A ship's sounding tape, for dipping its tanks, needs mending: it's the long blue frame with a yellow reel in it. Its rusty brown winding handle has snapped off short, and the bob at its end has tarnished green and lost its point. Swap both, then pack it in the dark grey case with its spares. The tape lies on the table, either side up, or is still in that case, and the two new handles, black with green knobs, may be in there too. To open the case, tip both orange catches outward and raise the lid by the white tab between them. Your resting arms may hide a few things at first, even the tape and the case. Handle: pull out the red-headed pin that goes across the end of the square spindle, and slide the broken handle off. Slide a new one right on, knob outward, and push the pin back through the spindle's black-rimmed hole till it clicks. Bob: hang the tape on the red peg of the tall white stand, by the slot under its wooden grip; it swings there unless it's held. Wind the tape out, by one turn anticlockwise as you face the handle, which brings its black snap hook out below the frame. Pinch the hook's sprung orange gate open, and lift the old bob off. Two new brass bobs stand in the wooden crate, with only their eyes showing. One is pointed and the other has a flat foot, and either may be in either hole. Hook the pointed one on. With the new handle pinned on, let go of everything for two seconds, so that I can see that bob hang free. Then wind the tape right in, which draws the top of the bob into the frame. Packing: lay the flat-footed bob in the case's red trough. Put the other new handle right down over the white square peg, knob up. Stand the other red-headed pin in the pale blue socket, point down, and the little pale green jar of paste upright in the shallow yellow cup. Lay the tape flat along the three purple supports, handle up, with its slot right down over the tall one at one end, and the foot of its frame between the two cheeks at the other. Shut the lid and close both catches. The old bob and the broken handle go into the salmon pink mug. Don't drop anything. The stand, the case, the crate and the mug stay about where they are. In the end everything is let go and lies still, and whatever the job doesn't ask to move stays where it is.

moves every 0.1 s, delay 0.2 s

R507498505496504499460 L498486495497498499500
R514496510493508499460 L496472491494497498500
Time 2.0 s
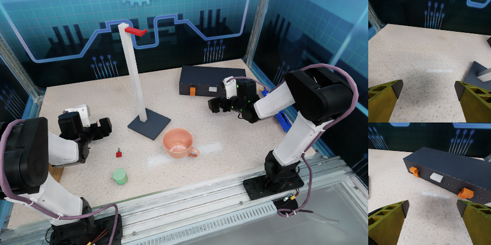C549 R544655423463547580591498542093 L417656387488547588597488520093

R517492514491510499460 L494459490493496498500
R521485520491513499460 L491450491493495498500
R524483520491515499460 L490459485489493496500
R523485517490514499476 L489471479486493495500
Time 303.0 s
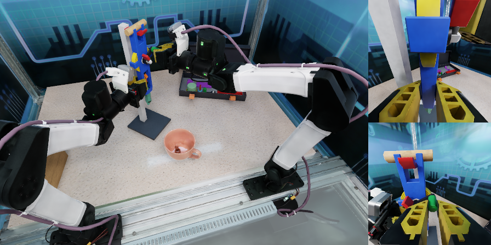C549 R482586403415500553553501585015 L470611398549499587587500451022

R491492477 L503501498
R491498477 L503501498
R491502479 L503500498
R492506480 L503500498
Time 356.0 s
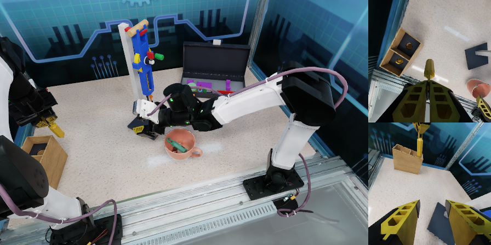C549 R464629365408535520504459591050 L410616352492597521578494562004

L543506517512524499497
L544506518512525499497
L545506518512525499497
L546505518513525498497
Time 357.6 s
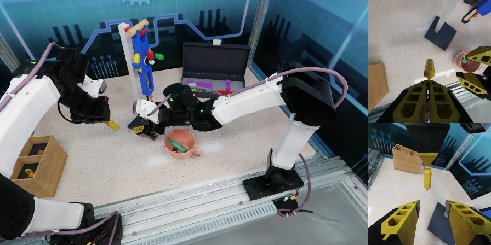C549 R464629365408535520504459591050 L445623361516592535599484499004

L516500507507507498497
L516500507507507498497
L513499506507506498497
L510499506506505499497
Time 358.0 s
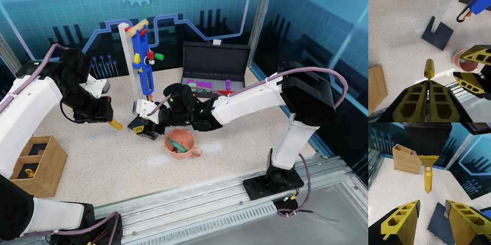C549 R464629365408535520504459591050 L447623362518592536598483494004

L508499505506503499497
L508499505506503499497
L507499505505503499497
L507499504505502499497
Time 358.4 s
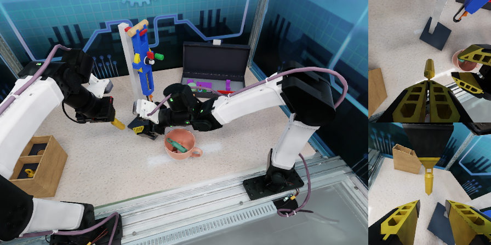C549 R465629365408535520504459591050 L448623362519591536598483492004

L506497504505502499497
L504496503504501499497
L502496503503500499497
L501498501
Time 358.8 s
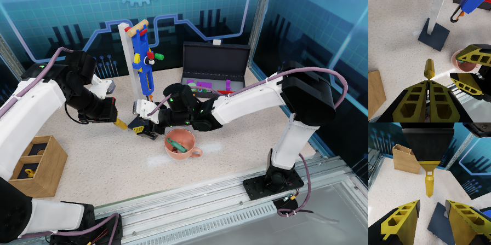C549 R465629365408535520504459591050 L450624363520590538598483490004

hold
hold
hold
hold
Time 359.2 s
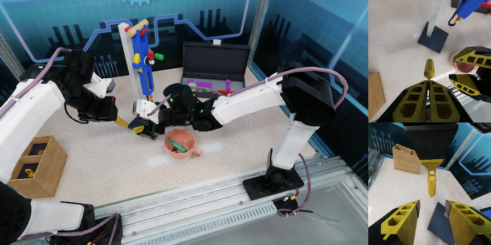C549 R465629365408535520504459591050 L450623363520589540598483489004

R494501500499499501500
R488503500
R482505501
R476506502499499502500
R474505503499499503500
R474503503499498504500
R474499502500498506500
R475497501500498506500
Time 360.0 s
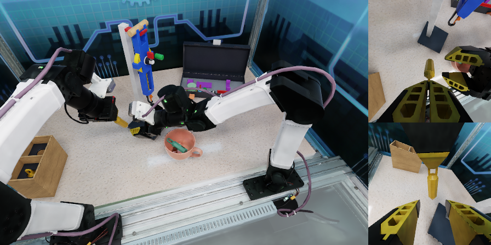C549 R461633367409537519503460591050 L450623363520589540598483489004

R480495499500498506500
R482495499500498506500
R482496498500498505500
R482497498499498505500
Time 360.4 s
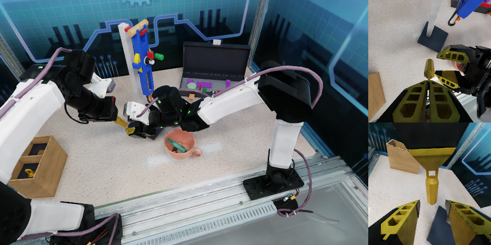C549 R457634368409536519503459591050 L450623363520589540598483489004

R481498498499499504500
R481498498499499504500
R482499498499499504500
R485499498499499504500
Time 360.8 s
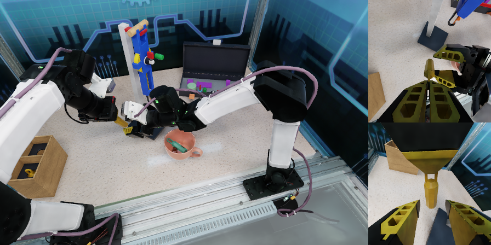C549 R454634368408535519503459591050 L450623363520589540598483489004

R488500499499499504500
R489498498499499504500
R489497498499499504500
R489497498499499504500
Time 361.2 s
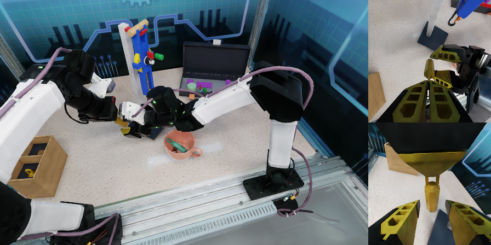C549 R453634368408536519503459591050 L450623363520589540598483489004

R489497498499499504500
R491498498499499504500
R495498498
R497497498
